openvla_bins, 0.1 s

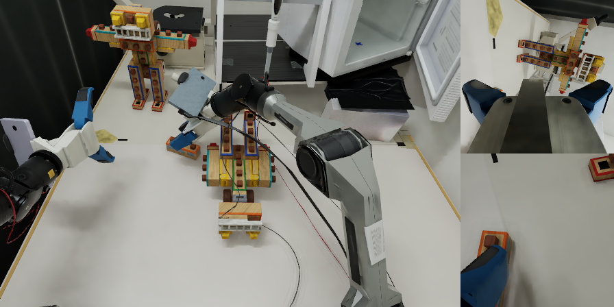R -143 -46 877, -68 28 68, 33 -71 62, 46. L -304 -71 750, 8 -48 87, -10 -87 -48, 47. Camera 705, 5 -66 -75

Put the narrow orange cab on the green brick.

128 128 129 128 129 128 84 128 128 128 128 128 128 85
